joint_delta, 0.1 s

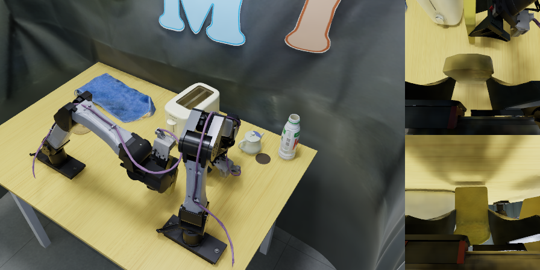R joints 11 98 54 -39 -34 104, 277 -127 74, 0 57 -82, -100 0 0, 74. L joints -90 128 109 -72 -53 -91, 111 -120 106, 80 1 -61, 1 -100 -1, 76. Camera -506 -673 1065, 61 39 -69, 54 -84 0

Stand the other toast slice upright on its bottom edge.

R497503499501501495498 L500501501499500500497
